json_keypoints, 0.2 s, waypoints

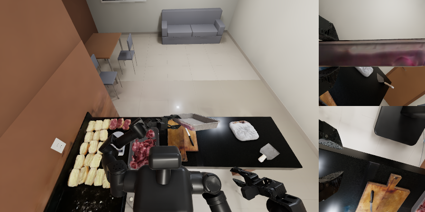R 74 -457 225, 39 30 -87, 85 26 47, 49. L 423 -136 323, 20 -95 -24, -72 2 -69, 47. Camera -96 -4 1180, 62 3 -79, 2 -100 -3
{"right": {"points": [26.4, -492.9, 329.8, 44.5, -466.1, 209.2, 102.6, -448.5, 241.4]}, "left": {"points": [399.6, -21.8, 351.4, 398.9, -135.1, 299.3, 447.8, -136.7, 345.8]}}

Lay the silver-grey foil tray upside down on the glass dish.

{"right": {"points": [23.8, -493.7, 328.0, 41.1, -466.6, 207.3, 99.9, -448.9, 239.6]}, "left": {"points": [414.4, 58.4, 373.0, 422.1, -56.7, 337.8, 445.5, -54.4, 343.8]}}
